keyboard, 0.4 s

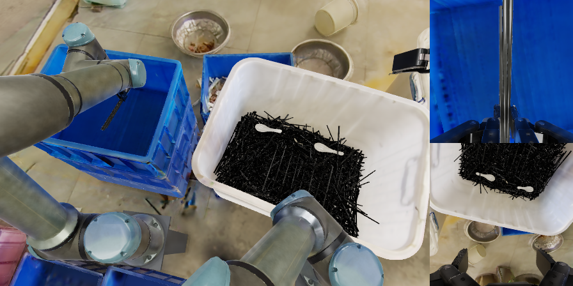R 364 430 315, 4 88 48, -99 -1 11, 87. L -412 822 537, -1 100 1, -92 -1 39, 14. Camera 1463, -6 93 37, 100 7 0

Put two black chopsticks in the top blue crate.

L> f105 s1 x13
